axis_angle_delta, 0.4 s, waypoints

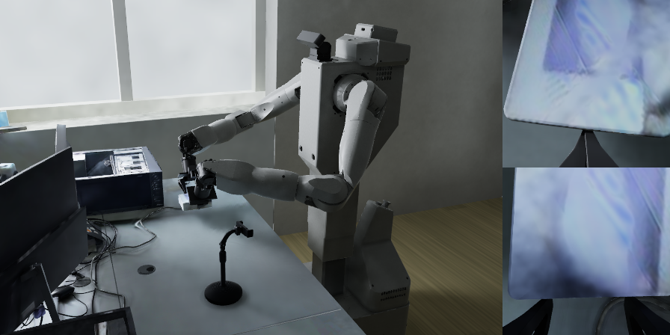R 625 -41 63, 0 53 -85, 100 -4 -2, 60. L 643 121 83, 3 -54 -84, -100 -2 -3, 0. Base. Head 0 50. Camera 1032 1816 869, -31 -89 -34, -94 33 0

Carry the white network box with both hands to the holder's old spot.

right position: 0.3 5.7 -0.2; rotation: 0.61 0.56 0.56 0.5; gripper: 6.0
left position: 0.2 5.7 -0.1; rotation: -0.31 0.95 -0.08 0.3
base: 0.0 0.0 0.0
head: 0.0 0.1
